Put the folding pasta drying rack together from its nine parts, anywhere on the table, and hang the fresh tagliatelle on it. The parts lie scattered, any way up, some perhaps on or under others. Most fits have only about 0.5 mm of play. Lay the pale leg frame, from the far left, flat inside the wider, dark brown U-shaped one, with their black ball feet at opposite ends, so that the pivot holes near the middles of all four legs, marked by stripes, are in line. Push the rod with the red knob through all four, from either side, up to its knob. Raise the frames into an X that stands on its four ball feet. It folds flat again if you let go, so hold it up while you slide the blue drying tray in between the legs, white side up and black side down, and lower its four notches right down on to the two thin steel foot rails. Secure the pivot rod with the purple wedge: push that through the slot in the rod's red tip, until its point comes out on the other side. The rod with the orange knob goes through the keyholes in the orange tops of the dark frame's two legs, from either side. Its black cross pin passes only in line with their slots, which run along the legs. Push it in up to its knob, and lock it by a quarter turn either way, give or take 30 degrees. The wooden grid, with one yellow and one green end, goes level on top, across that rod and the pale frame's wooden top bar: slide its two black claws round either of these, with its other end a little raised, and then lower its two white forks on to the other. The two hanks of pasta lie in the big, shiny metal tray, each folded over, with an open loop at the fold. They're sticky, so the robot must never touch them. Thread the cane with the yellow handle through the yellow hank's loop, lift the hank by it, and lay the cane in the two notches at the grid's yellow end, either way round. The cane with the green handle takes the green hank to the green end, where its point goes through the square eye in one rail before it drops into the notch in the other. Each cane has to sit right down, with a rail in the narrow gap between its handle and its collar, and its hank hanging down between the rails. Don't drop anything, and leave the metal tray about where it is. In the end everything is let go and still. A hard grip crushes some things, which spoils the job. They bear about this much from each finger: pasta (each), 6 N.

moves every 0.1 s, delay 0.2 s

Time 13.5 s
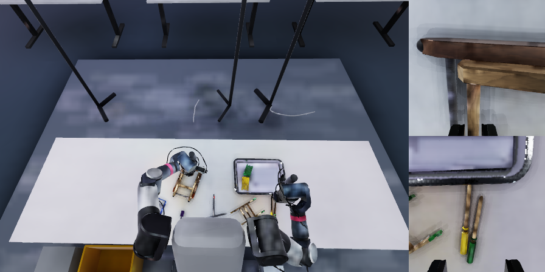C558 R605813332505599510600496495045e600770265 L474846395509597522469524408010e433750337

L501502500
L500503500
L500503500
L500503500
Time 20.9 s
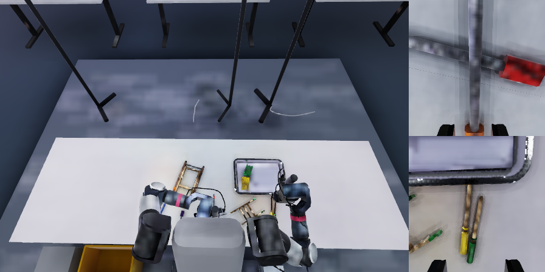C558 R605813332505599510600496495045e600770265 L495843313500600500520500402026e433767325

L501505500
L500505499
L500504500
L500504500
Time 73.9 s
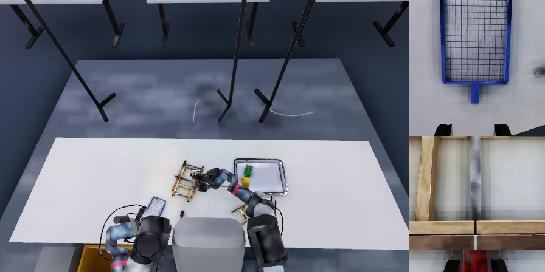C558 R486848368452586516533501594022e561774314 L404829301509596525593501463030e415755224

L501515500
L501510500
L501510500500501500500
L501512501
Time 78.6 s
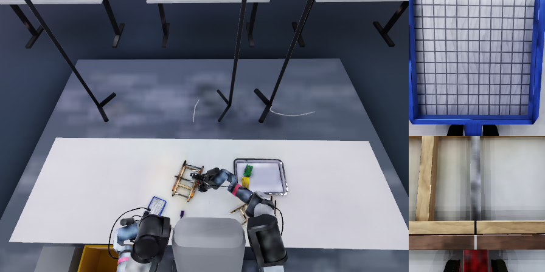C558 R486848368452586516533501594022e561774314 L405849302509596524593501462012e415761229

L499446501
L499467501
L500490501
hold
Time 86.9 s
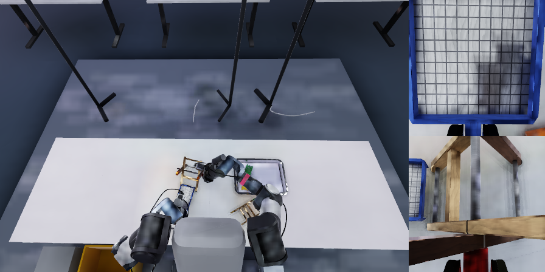C558 R493824374452587513527501596022e571766321 L456836319505599515596499473012e406776265

L504503511
L504503511502500499490e500501510
L505503513e499501511
L504504513502500499490
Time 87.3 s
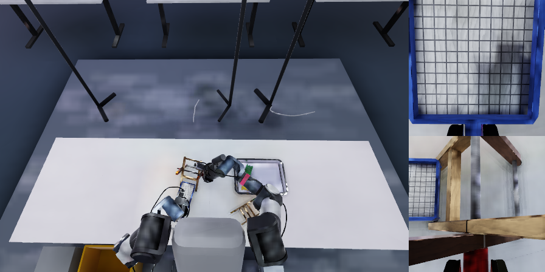C558 R493824374452587513527501596022e571766321 L457838325506598519596499473012e407778268

L504503512
L504503512502500499490
L505503514
L505503514502500499490
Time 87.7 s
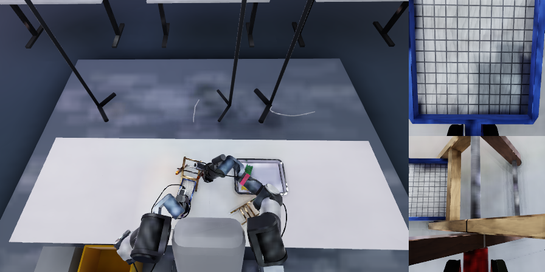C558 R493824374451587513527501596022e571766321 L458839329506598521596499473012e408778271

L505502514
L505502513
L505501514501500499490
L505501514
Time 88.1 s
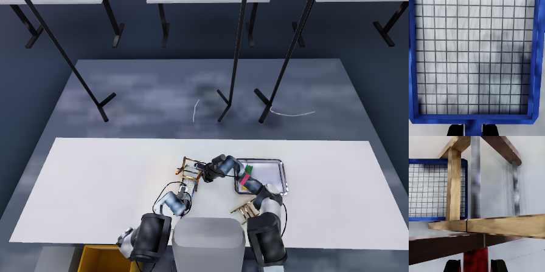C558 R493824374452587513527501596022e571766321 L460840334507597523596500473012e410780274

L506502513
L506501514
L506500514
L505500514
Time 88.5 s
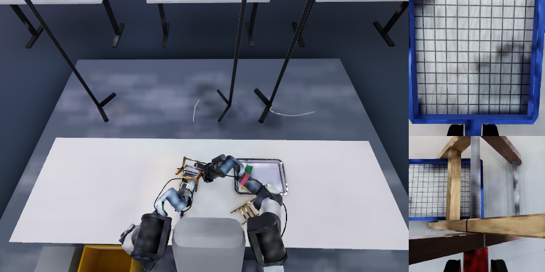C558 R493824374452587513527501596022e571766321 L461841340507597524596500473012e412781279

L505500512501500499490
L503500507
L503500507
L504500509
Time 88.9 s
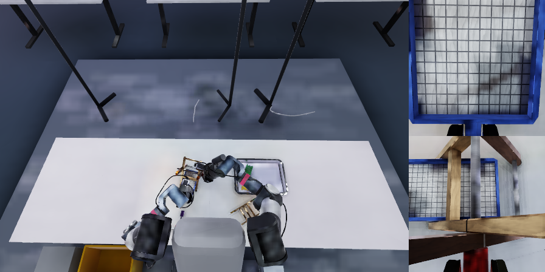C558 R493824374452587513527501596022e571766321 L463841345507597525596500473012e414781283

L505499510
L504500508
L504500508
L504500507
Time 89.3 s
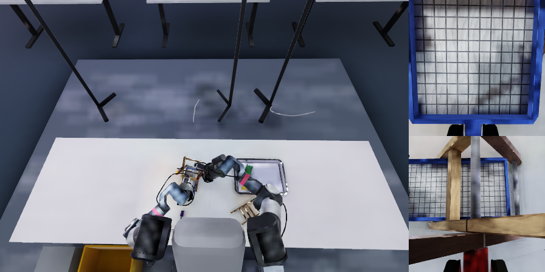C558 R493824374452587513527501596022e571766321 L464841349507596525596500473012e415782285

L503500505
L503500504
L503500504
L503500504
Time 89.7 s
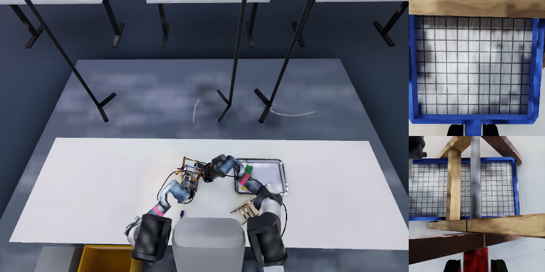C558 R493824374452587513527501596022e571766321 L464841351507596525596500473012e416782288

L503500504
L503500504
L503500503
L503500503
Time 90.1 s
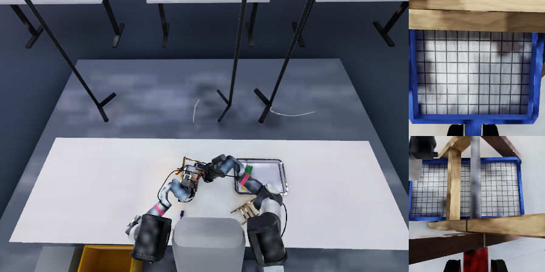C558 R493824374452587513527501596022e571766321 L465841353507596525596500473012e417782289

L503500502
L502500502
L502500502
L503499502
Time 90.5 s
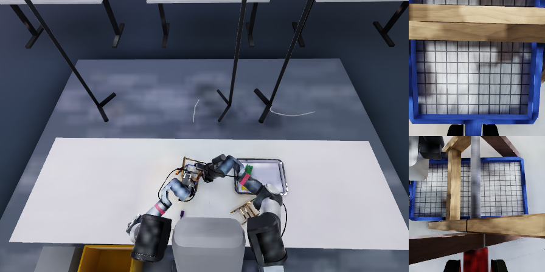C558 R493824374452587513527501596022e571766321 L465841354507596525596500473012e418782290

L503500502
L503500502
L502500502
L503500502
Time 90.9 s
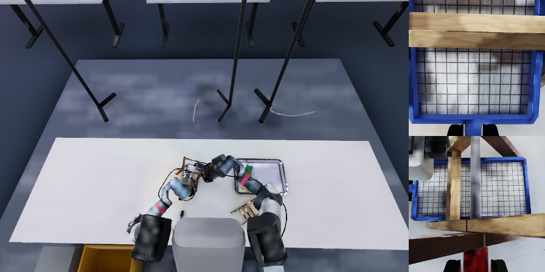C558 R493824374452587513527501596022e571766321 L466841355507596525596500473012e418782291

L503500502
L503500502
L502500502
L502500501
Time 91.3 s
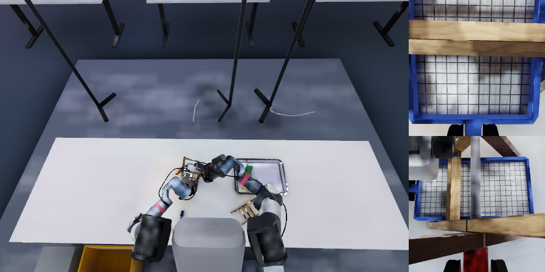C558 R493824374452587513527501596022e571766321 L466841356507596525596500473012e419782292

L502500500
L502500500
L502500500
hold
hold
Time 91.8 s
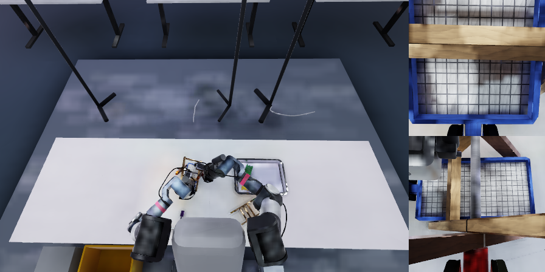C558 R493824374452587513527501596022e571766321 L466841357507597525596500473012e419782292

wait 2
R499500500 L500501501
L500502501
R499500500 L500503501499500501490
R498500501 L499503501
R498500501 L499502501
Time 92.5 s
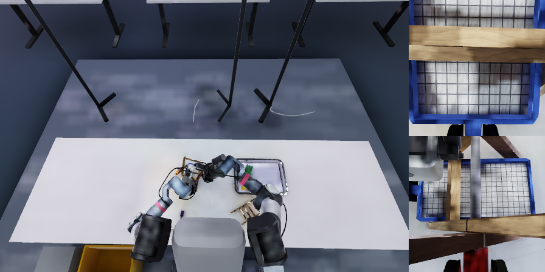C558 R493824374452587513527501596022e571766321 L466841357508597525596499473012e419782292

L499503500
L500502500500501500490
L500502500
L500503499
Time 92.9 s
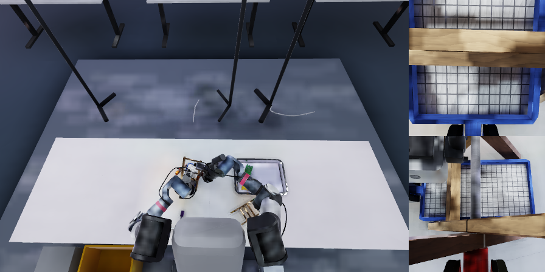C558 R493824374452587513527501596022e571766322 L466842357507597524596500473012e419782293

L499503499
L499503499
L499503499
L499504499
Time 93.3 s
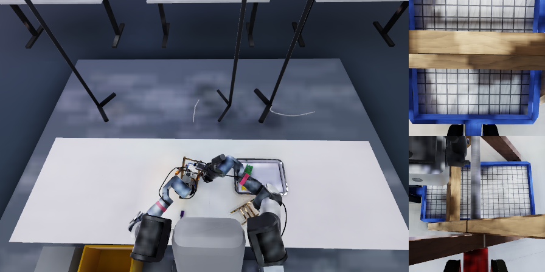C558 R493824374452587513527501596022e571766322 L466843358508597524596499473012e419782293

L499504499
L499504499
L499503499
L499502499
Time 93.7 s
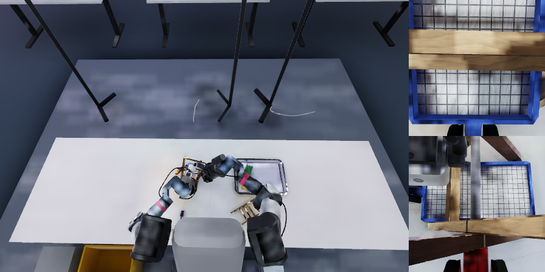C558 R493824374452587513528501596022e571766322 L466844358508597524596499473012e420782293

L499501499
L499501499
hold
L499501499500500501515
L499501499500500501515
L500500500500500500511
hold
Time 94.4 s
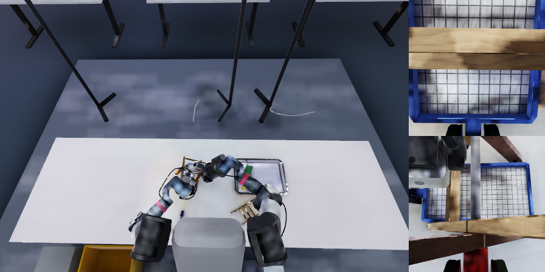C558 R493824374452587513527501596022e571766322 L466844357507597524596500472019e420782293

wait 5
R499501500
hold
R500501500
hold
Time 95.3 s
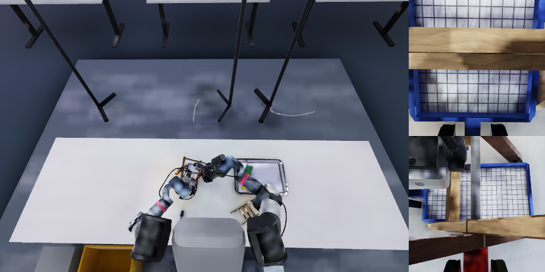C558 R493824374452587513527501596022e570766322 L466844357507597524596500472025e420782293

R501502500
R501502500
R501502500
hold
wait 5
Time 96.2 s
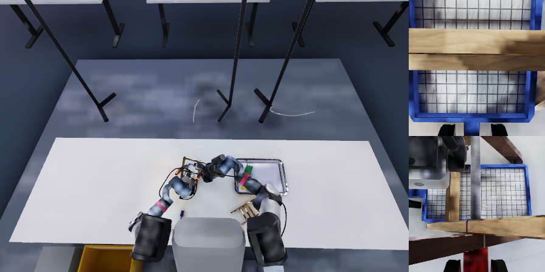C558 R493824374451586513527501596022e570766322 L466844357507597524596500472025e420782293

R500499500
hold
hold
hold
R500501500
hold
hold
hold
R500501500
hold
R500501500
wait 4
L496488488
L493475476
L491470471
L492470471
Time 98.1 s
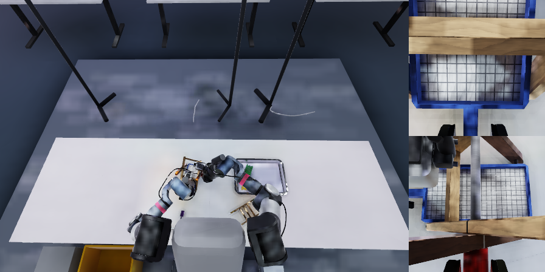C558 R493824374451586513527501596022e570766321 L465841354507597524596500472025e418782291

L495483483
L499496495
hold
hold
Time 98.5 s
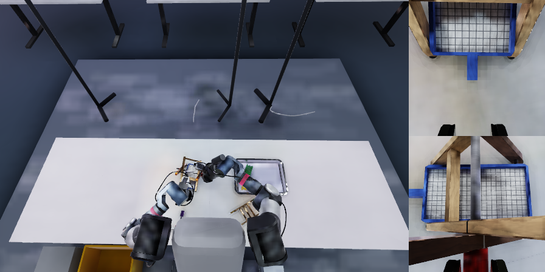C558 R493824374451586513527501596022e570766321 L463832346507597524596500472025e413781286

L502500497499500500500e497498503
L506499491497501499500e491494510
L511498483495503499500e485488517
L509499475493503500500e480483523
L501501467491502502500e477478525
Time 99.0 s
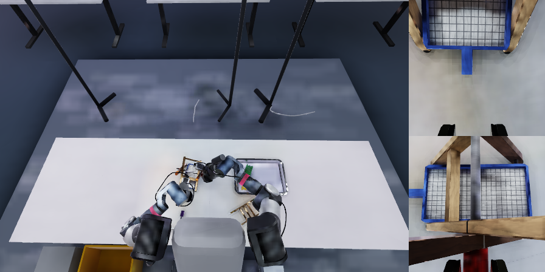C558 R493824374451586513527501596022e570766321 L464832343508597521596498472025e410779288

L491503463489500504500e477475524
L484503464489499506500e480475522
L482502471491498506500e484479517
L487501482494499504500e490486510
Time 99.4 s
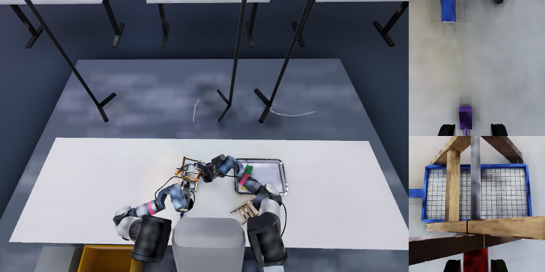C558 R493824374451586513527501596022e570766321 L463832329505600507596497473025e402770297

L494500493e496494504
hold
hold
hold
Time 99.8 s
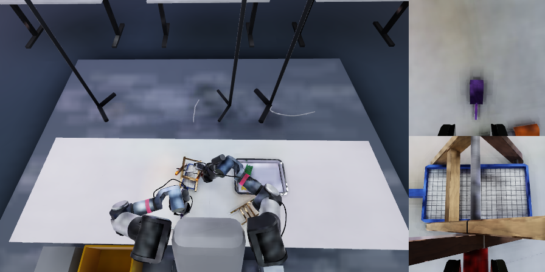C558 R493824374451586513527501596022e570766321 L459833323500600500597500475025e398765301

hold
L501506499500500500509
L501512499501500500509
L500515500501500501505
L500515499
L501513500
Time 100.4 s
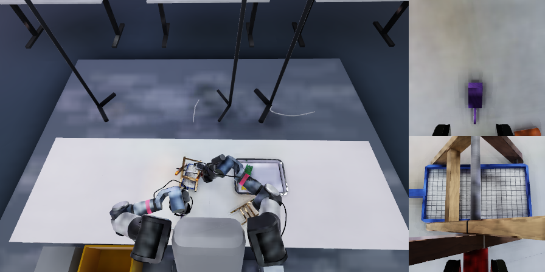C558 R493825374451586513527501596022e570766321 L459835322500600500597500475033e399766301

L500512500e501500501
L500511500e501500502
L499509501
L499509501
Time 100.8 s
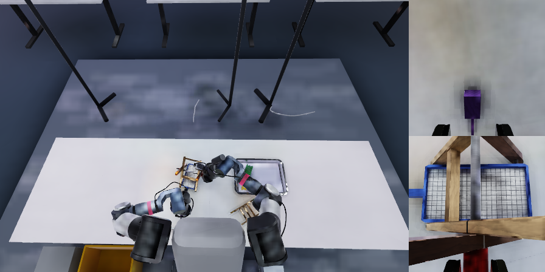C558 R493825374451586513527501596022e570766321 L460841322500600500597500475033e400767300

L500508501
L500507500500501500500
L500507500
L500507500
